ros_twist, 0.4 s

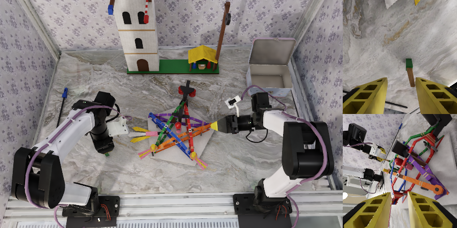R 265 -148 109, 8 95 -29, 49 -29 -82, 23. L 215 268 78, 0 10 -99, -91 -42 -4, 39. Camera -152 2 953, 49 1 -87, -1 -100 -2

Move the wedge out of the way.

right_twist: {linear: {x: 0.000, y: 0.000, z: 0.000}, angular: {x: 0.00, y: 0.00, z: 0.00}}
right_gripper: {position: 0.023}
left_twist: {linear: {x: -0.001, y: 0.000, z: 0.001}, angular: {x: 0.01, y: 0.01, z: 0.01}}
left_gripper: {position: 0.040}
